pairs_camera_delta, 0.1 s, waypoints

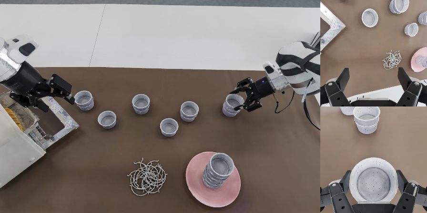R 317 -21 891, -72 41 56, -4 -83 56, 78. L -291 0 601, 32 51 80, 94 -24 -23, 88. Camera 792, 2 -56 -83

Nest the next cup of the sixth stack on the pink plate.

R: position x=+1 y=-19 z=-27 rotation rx=-0.1 ry=-0.2 rz=+0.1 grip=-40 | L: position x=+0 y=+0 z=+0 rotation rx=-0.2 ry=+0.3 rz=+0.1 grip=-1
